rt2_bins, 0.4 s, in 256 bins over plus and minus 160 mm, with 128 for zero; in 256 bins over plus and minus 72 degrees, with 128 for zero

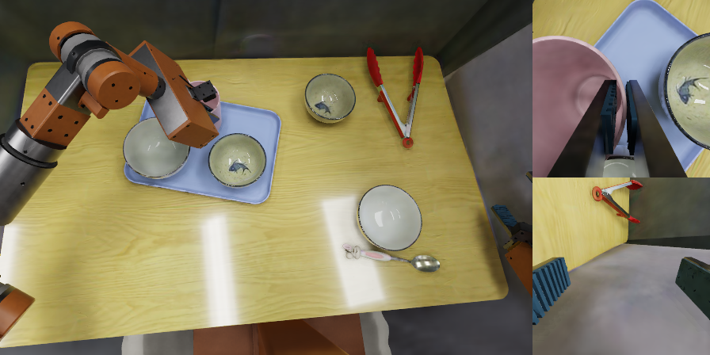R 303 -387 138, 92 0 -39, 39 0 92, 88. L 510 156 90, 19 -40 -90, -90 -44 0, 7. Camera 207 105 629, 30 -9 -95, -8 -99 7

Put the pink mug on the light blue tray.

0 128 128 128 128 128 128 0 126 125 127 128 128 128 255
